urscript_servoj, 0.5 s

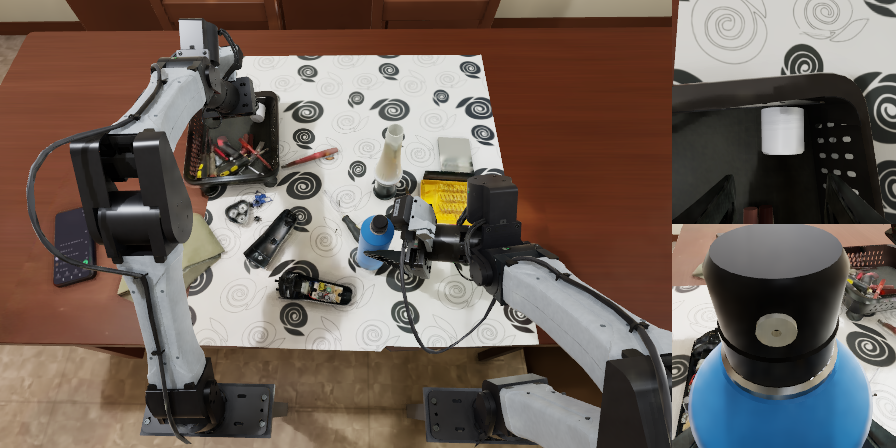R joints 8 77 30 3 -62 -45, 255 -42 131, 20 92 -33, 98 -19 7, 52. L joints 2 132 111 -36 10 -4, 579 224 83, 54 -14 -83, 1 -98 18, 45. Camera 6 5 703, 43 3 -90, 2 -100 -2
servoj([0.1469, 1.3419, 0.5151, 0.0530, -1.0805, -0.7832]) # right
rq_move(120) # right
servoj([0.0361, 2.3037, 1.9373, -0.6264, 0.1663, -0.0721]) # left
rq_move(139) # left

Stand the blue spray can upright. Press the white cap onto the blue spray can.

servoj([0.1400, 1.3759, 0.4763, 0.0763, -1.1030, -0.7665]) # right
rq_move(225) # right
rq_move(138) # left
